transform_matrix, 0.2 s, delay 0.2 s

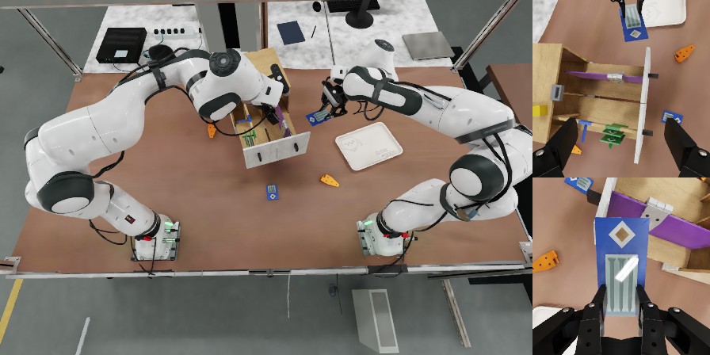R 420 -248 317, 1 34 -94, 83 52 20, 34. L 307 -20 488, 35 -31 -88, -90 -38 -23, 88. Camera -274 -8 1192, 41 1 -91, -1 -100 -2
right matrix: -0.559 0.829 0.011 0.420 0.781 0.522 0.343 -0.248 0.278 0.200 -0.939 0.317; gripper: 0.034
left matrix: 0.269 -0.896 0.353 0.307 -0.872 -0.382 -0.306 -0.020 0.409 -0.226 -0.884 0.488; gripper: 0.088

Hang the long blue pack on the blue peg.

right matrix: -0.516 0.856 0.014 0.399 0.790 0.470 0.394 -0.197 0.331 0.214 -0.919 0.358; gripper: 0.000
left matrix: 0.295 -0.871 0.392 0.330 -0.864 -0.419 -0.280 -0.029 0.408 -0.256 -0.876 0.458
